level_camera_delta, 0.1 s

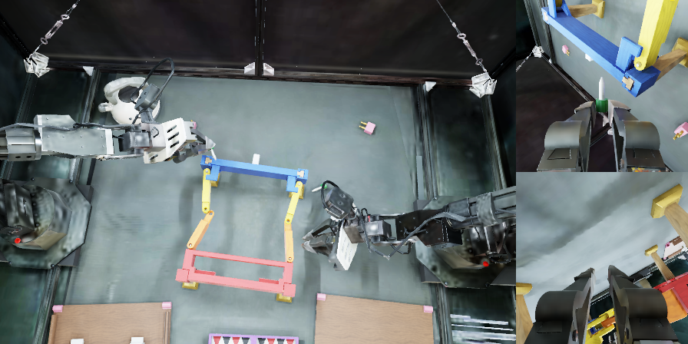R 119 870 156, -78 62 2, -36 -44 -82, 11. L -93 761 335, 72 63 29, -65 76 -1, 12. Camera 924, 1 94 35, 100 -1 0

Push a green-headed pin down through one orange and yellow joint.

R500504506516493512499 L541479481515520491488
